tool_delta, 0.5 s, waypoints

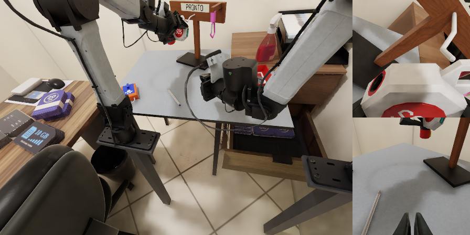R 50 321 474, -42 16 89, 90 -6 44, 7. L -20 256 744, 65 50 57, 72 -65 -26, 72. Camera 438, -10 73 68, 99 14 0

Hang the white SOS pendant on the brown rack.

R500500499501500499499 L500501509498498500459
